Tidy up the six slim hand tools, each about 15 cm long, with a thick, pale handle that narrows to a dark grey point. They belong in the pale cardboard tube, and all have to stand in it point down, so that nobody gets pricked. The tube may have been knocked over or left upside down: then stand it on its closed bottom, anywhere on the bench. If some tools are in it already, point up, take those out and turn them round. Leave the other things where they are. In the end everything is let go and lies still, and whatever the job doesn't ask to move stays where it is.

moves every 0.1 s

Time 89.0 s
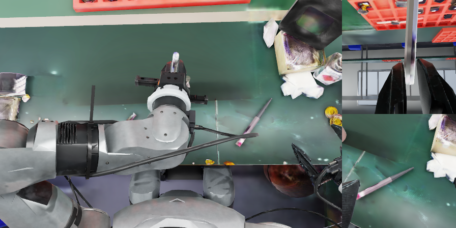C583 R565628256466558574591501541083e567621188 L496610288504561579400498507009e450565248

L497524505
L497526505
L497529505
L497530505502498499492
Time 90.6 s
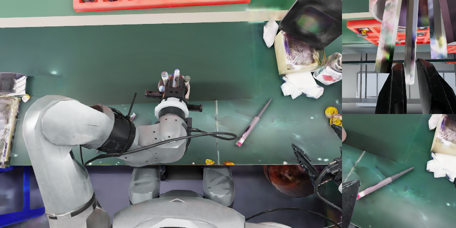C583 R565628256466558574591501541083e567621188 L496635289505561579400499507009e459579259

L497504504
L497501504
L497500503
L498500503
L498500503
L498500503
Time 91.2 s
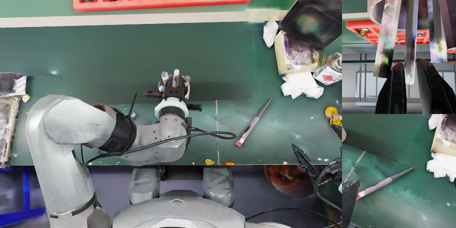C583 R565628256466558574591501541083e567621188 L496636289504560580400499506009e460580259

L498500502
hold
hold
hold
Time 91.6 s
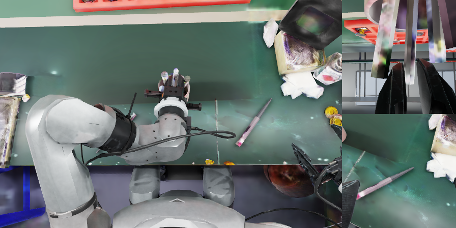C583 R565628256466558574591501541083e567621188 L495636289504560580400499506009e459580259

hold
L500500500500500500514
L500500500500500500512
L500500500500500500508
hold
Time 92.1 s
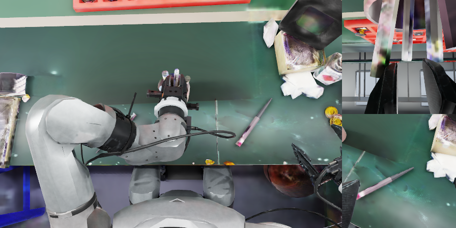C583 R565628256466558574591501541083e567621188 L495636289504560580400499506019e459580259

hold
hold
L500492493
L499484486
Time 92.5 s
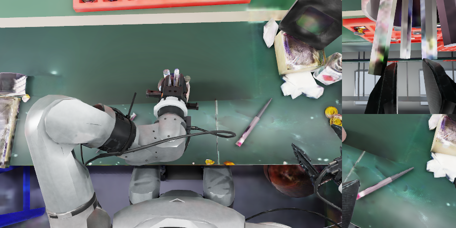C583 R565628256466558574591501541083e567621188 L495634289503559581400499505019e459579258

L500480478495506504517
L499482475489511508517
L498489473485515511509
L499496470483516512500
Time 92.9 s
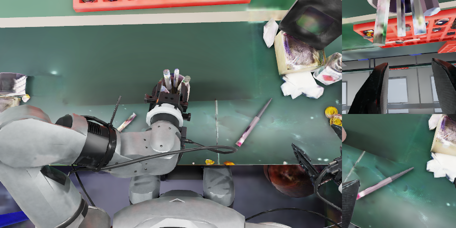C583 R565628256466558574591501541083e567621188 L493627282507567574402492516035e452570252

L497504470483516512500
L495507472483516511500
L491512476482515511500
L488516478482514510500
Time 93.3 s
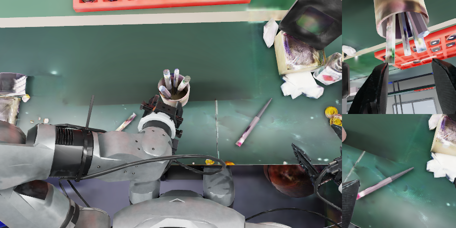C583 R565628256466558574591501541083e567621188 L491629273511580559408485537036e446567247

L484521480481513510500
L481525482481512510500
L477530485481511510500
L474533488481511510500e490517507
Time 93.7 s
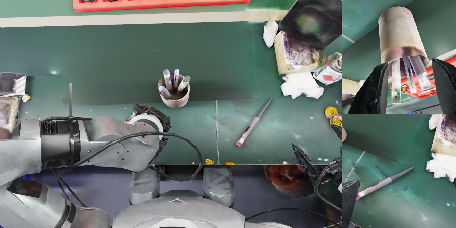C583 R565628256466558574591501541083e567621188 L484637268508592538417485553036e442569247

L481521494488507507500e492513506
L481520497488506506500
L479524497487506507500
L480523498488505506500
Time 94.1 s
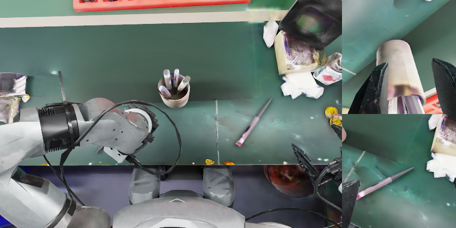C583 R565628256466558574591501541083e567621188 L477646267502597523422487561036e441574250

L479523499487505507500
L478524500486505508500
L479522501488503508500
L481519501489502507500
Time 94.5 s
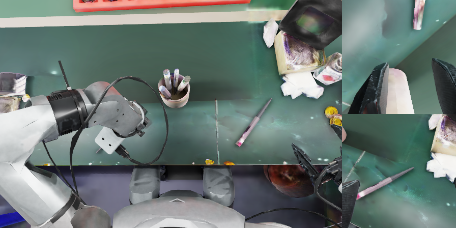C583 R565628256466558574591501541083e567621188 L470654268494599509426489567036e442579253

L484516501490502506500
L486515501490502506500
L489511501492501505500
L492508500494501504500
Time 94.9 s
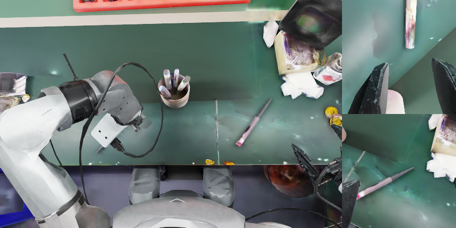C583 R565628256466558574591501541083e567621188 L466659268488599500428491569036e445582256

L494506499494500504500
L495506499493500505500
L495506499493500505500
L494506499493500505500
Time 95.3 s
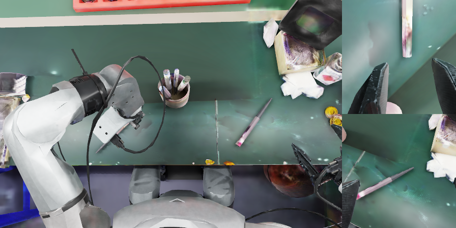C583 R565628256466558574591501541083e567621188 L464662268482598493430492571036e449585259

L494506499493500505500
L495504500494500505500
L497501500497499503500
L498500499
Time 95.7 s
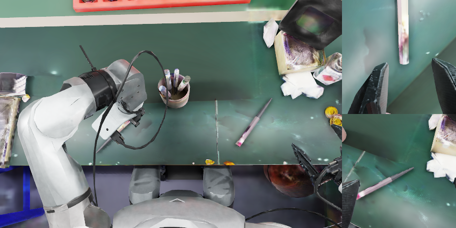C583 R565628256466558574591501541083e567621188 L463663269478597488430493571036e452587260

L499500498
L500500498
L500499498
hold
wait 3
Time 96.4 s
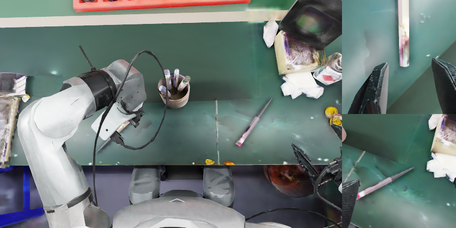C583 R565628256466558574591501541083e567621188 L463663268477597487430493571036e452587260

hold
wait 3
L501510499
L502520498500498500500
L501525499
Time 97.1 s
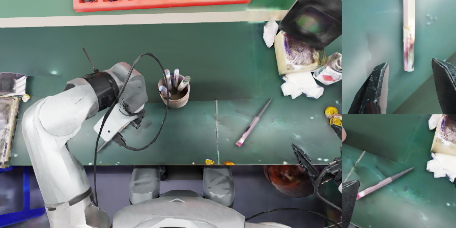C583 R565628256466558574591501541083e567621188 L463667267478596486429494570036e452589261

L499522501
L498517502
L498513502
L499509502501500500492
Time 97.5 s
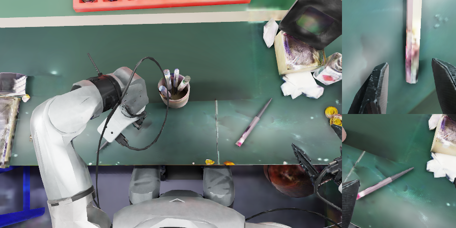C583 R565628256466558574591501541083e567621188 L463673267478597486428494569034e453593261

L499505501500500500492
L500503501500501500468
L499502500500501501471
L499502500500501501486
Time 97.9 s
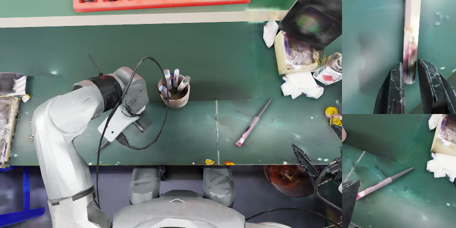C583 R565628256466558574591501541083e567621188 L463673268478597486428494569011e453594261

L499502499500501501491
L499502499500500500491
L500502499500500500491
L500494499
L500486499
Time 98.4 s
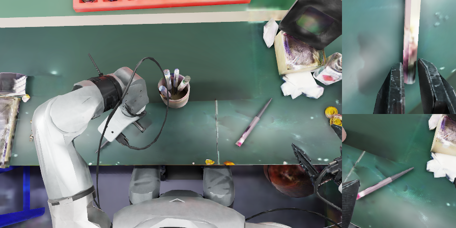C583 R565628256466558574591501541083e567621188 L463673268478597486428493569010e453594261

L500472499
L501462499
L502473498
L502488496
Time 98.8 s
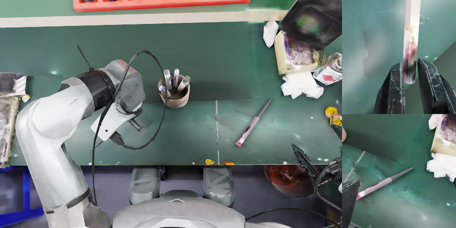C583 R565628256466558574591501541083e567621188 L462663268477597487428492569010e452586260

L502497497
L502497499
L502497500
L502497501
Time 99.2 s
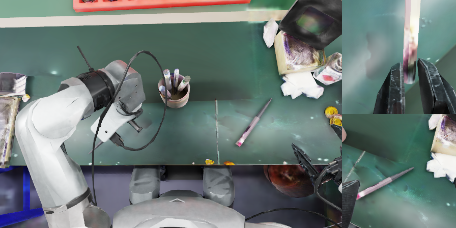C583 R565628256466558574591501541083e567621188 L462663267478596486428493569010e452586260

L502498501
L502499501
hold
hold
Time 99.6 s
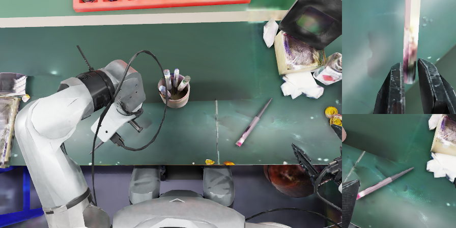C583 R565628256466558574591501541083e567621188 L463663267478597486428494569010e451585259

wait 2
L503490502505501495491
L506480503510501489491
L511472503513502485491
L516470503513503484491
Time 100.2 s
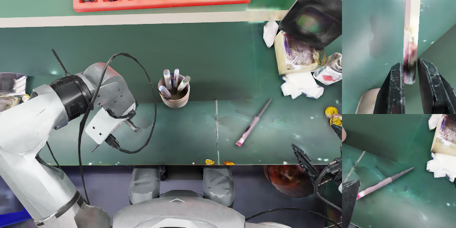C583 R565628256466558574591501541083e567621188 L464655269491600498427495568010e443580254

L520466505514503484491
L522464506514503484491
L525462508514503484491
L527460507513503484491
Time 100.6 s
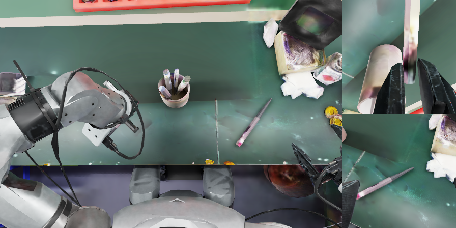C583 R565628256466558574591501541083e567621188 L470643272508599514427496568010e436575247

L528458509513502483491
L528458510512502482491
L528459511512502482491
L528459512513502482491
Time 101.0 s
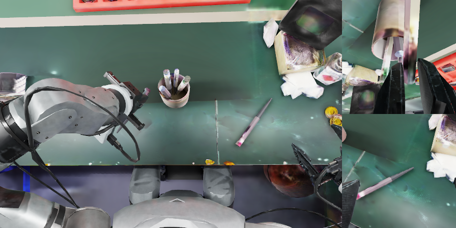C583 R565628256466558574591501541083e567621188 L480626277530590531428501569010e432572240

L527461513513501482491
L526462513513501482491e492506495
L524466513513502481491e491509497
L522467513514502481491
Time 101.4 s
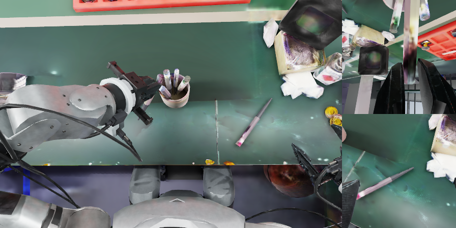C583 R565628256466558574591501541083e567621188 L488614281549576542429507570010e429573238

L519470514515502482491
L517475513514502482491
L514481512514502481491
L513484510515503481491
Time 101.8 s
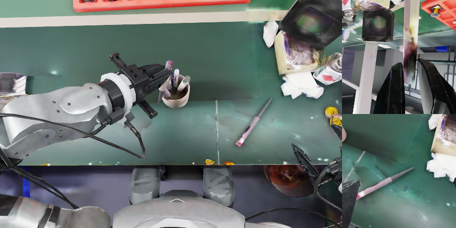C583 R565628256466558574591501541083e567621188 L493608285564557551432513572010e426577236

L511490507515503482491
L509494505515504482491
L506501503511503488491
L505505501507502495491
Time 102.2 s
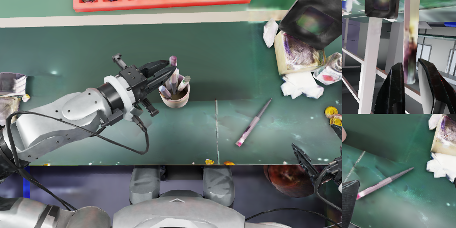C583 R565628256466558574591501541083e567621188 L495608287574539555435517574010e423583235

L504511500504502499491
L502517500
L501523500
L502524499
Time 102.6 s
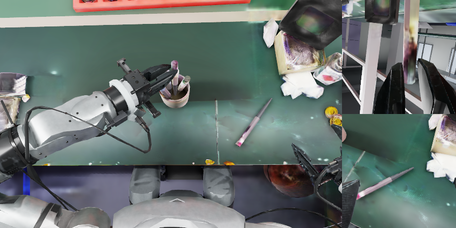C583 R565628256466558574591501541083e567621188 L495614287574537555436516575010e423585236

L502526499
L502526499
L503516499503501499491
L502513500503501499491
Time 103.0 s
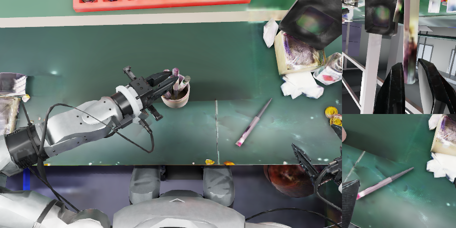C583 R565628256466558574591501541083e567621188 L496624286575537555436516575010e423590239

L501513501
L501516500
L502509499
L502507499
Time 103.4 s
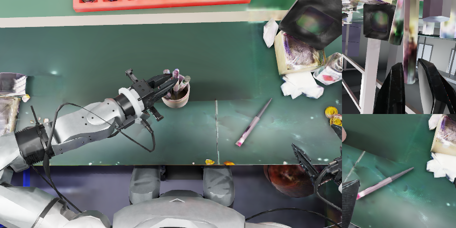C583 R565628256466558574591501541083e567621188 L496630287575537556436516575010e423593241

L502506499
L502507499
L502506499e499510500
L502506499e499511500
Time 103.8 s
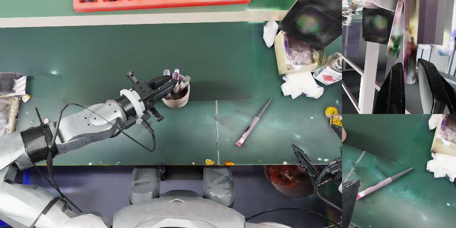C583 R565628256466558574591501541083e567621188 L495633287574537556436516575010e423595241

L503504499
L504500499503501499491
L503499499
L503497499
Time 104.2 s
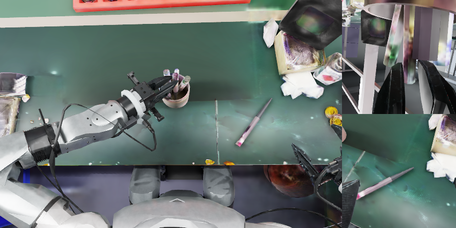C583 R565628256466558574591501541083e567621188 L495635287574537557435515575010e423597241

L502497499
L502497498
L503497498
L503497498
L502497498
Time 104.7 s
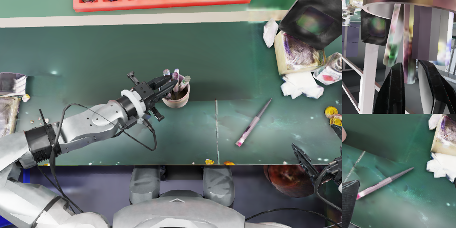C583 R565628256466558574591501541083e567621188 L495635287574536557435515575010e423597241

L502497498
L501499499
hold
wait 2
L500500500500500500514
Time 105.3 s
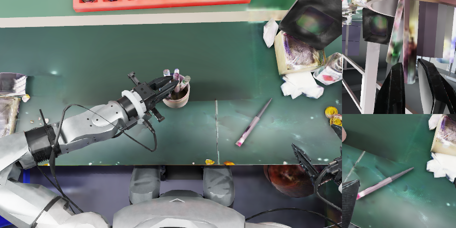C583 R565628256466558574591501541083e567621188 L496635287575535556436515575011e423598241

L500500500500500500512
L500500500500500500508
hold
hold
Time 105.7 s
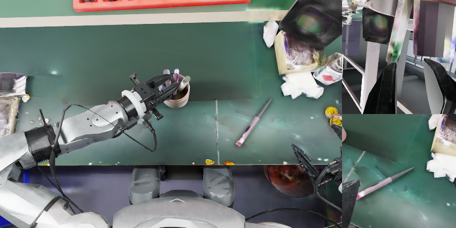C583 R565628256466558574591501541083e567621188 L496634287575535556436515575021e423597241

hold
L493494494
L486488489
L479480488502503495500
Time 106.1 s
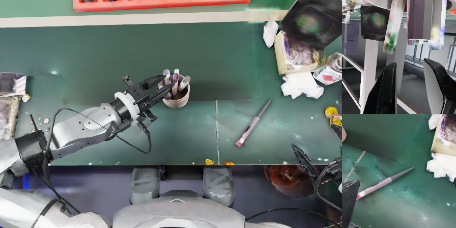C583 R565628256466558574591501541083e567621188 L492632285574534557436514575021e421596237

L477476490505506489500
L472477500508507486540
L469481509510507486540
L475489511508504490540
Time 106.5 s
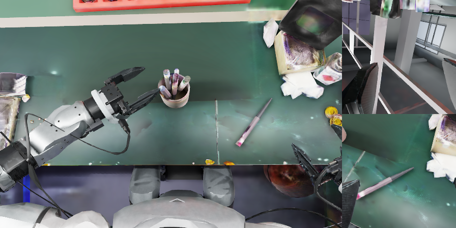C583 R565628256466558574591501541083e567621188 L483624285583518553445517582061e418594229

L470493508508502493528
L468495504507502494515
L466496504507502494505
L474497504506501495500
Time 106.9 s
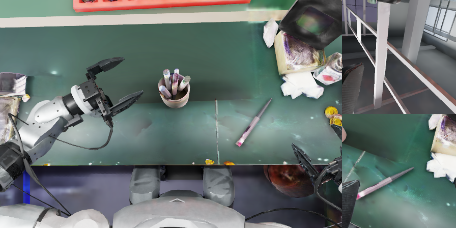C583 R565628256466558574591501541083e567621188 L473623287587507549450514586081e417595228

L478495502506500497500
L481495500505499498500
L483495500505499498500
L485496500504499498500
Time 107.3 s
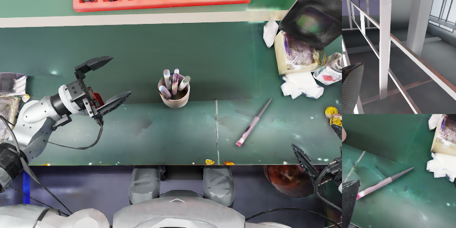C583 R565628256466558574591501541083e567621188 L469621286588501548452510587081e417596227

L487496501503499498500
L488496500502499498500
L488497501502498498500
L488497501503498499500
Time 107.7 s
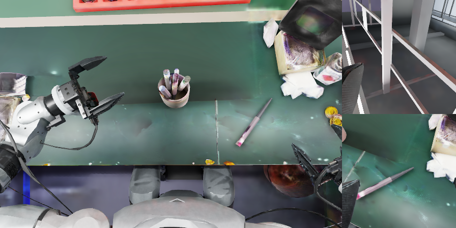C583 R565628256466558574591501541083e567621188 L465620285588497547453507588081e417596227

L489497501502498499500
L492498502
L494499502
L495500503
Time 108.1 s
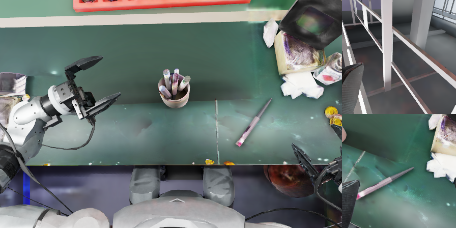C583 R565628256466558574591501541083e567621188 L464619285588496547453506588081e417596227

L496500502
L496500502
L496500502
L496500502
L497500502
hold
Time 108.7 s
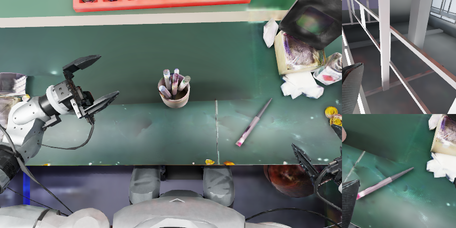C583 R565628256466558574591501541083e567621188 L463619286587496548452507587081e417596227

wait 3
R500500501e500500501
R498501504501497498500e502500503
R496502508501494495500e503500505
R494504512502490491500e505499509
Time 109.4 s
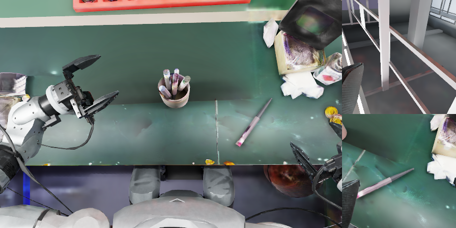C583 R564629257465559573590499544083e567621189 L463619286587496549452507587081e417596227

R491505515503487488500e507499511
R488507517503483485500e507498513
R484509519503480483500e509497516
R481512519504477480500e509497517
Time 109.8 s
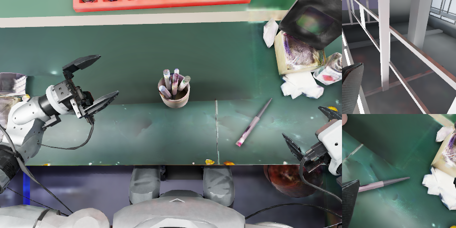C583 R559631264461564567576481562083e571620194 L463619286587496549452507587081e417596227

R477514517504474479500e508496518
R474517514504471477500e508495519
R472519510504468475500e508494520
R472523505503466474500e507493519
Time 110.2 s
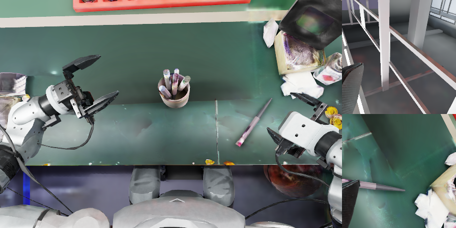C583 R550637269459573555541461583083e574618201 L463619286587496549452507587081e417596227

R472525501503465474500e507492519
R474528495502464474500e506492518
R478530490501463474500e505492517
R483531485500463475500e504491516
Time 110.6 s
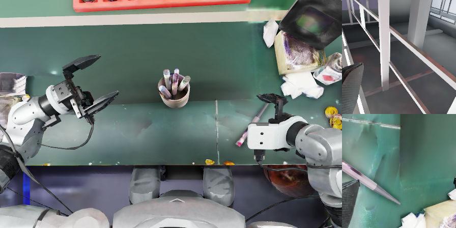C583 R542646268463585538488455589083e576615208 L463619286587496549452507587081e417596227

R487531481499464476500e504491514
R492530478498465477500e503491513
R497527478498467479500e503491512
R501524478497471481500e502492510
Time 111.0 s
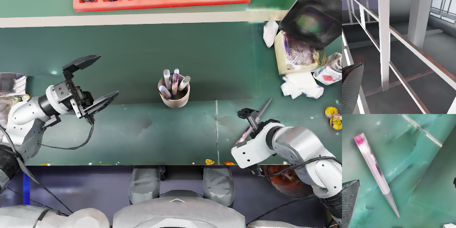C583 R539655261474594524447466578083e578612212 L463619286587496549452507587081e417596227

R504521480497475484500e502493508
R505517483497479487500e501494507
R505512486497484490500e501495505
R503507492498489494500e500497504
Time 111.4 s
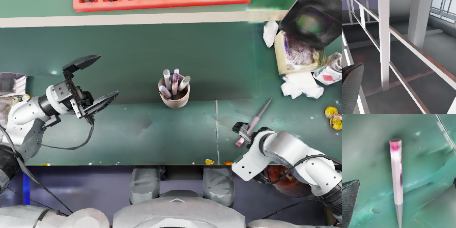C583 R541662254486598513423481561083e578609214 L463619286587496549452507587081e417596227

R501503496499495497500e500499502
hold
hold
R499499501
